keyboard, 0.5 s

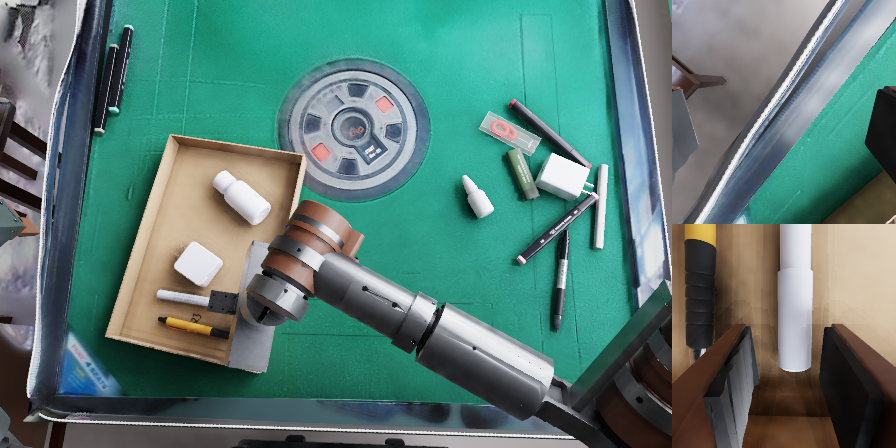R -146 730 56, -28 96 4, 16 1 99, 27. L -464 666 136, 0 96 26, 77 -17 61, 72. Camera 758, -3 97 24, 100 3 0

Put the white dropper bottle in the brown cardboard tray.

R> a1 r22 s2 x1
